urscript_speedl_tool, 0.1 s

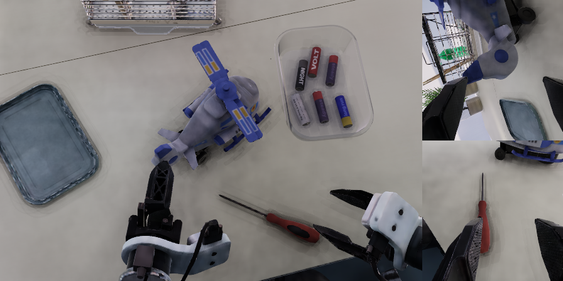R 155 642 128, -78 43 46, 49 -3 87, 47. L -59 622 156, 8 44 90, -10 90 -43, 69. Camera 700, 0 94 33, 100 0 0

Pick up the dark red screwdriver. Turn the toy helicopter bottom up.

speedl(in_tool([-0.002, -0.018, 0.008, 0.07, -0.01, -0.01]), a=5) # right
rq_move(125) # right
speedl(in_tool([0.014, -0.004, 0.008, -0.01, 0.04, 0.18]), a=5) # left
rq_move(42) # left
